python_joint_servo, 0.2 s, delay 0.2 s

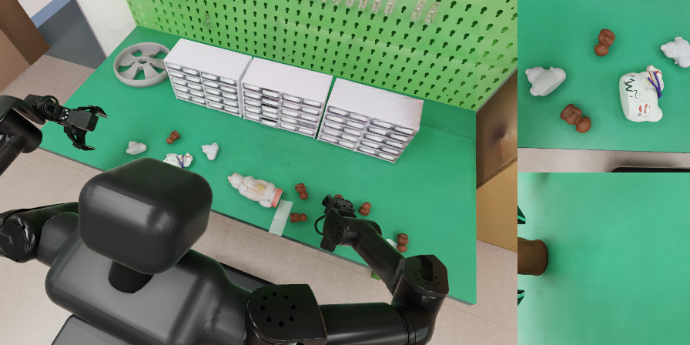R joints -61 -60 102 -95 81 -6 32, 519 -306 38, 67 3 -74, -4 100 0, 55. L joints 54 64 54 -109 -3 0 -72, 349 514 229, 35 -20 -91, -94 -9 -34, 107. Camera -16 -218 1040, 46 20 -87, 39 -92 0
right.servo_j([-1.068, -1.054, 1.774, -1.660, 1.421, -0.101, 0.553])
right.gripper.move(0.055)
left.servo_j([0.936, 1.123, 0.946, -1.908, -0.055, -0.001, -1.261])
left.gripper.move(0.107)

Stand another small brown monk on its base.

right.servo_j([-1.127, -1.165, 1.677, -1.729, 1.012, -0.283, 0.495])
right.gripper.move(0.062)
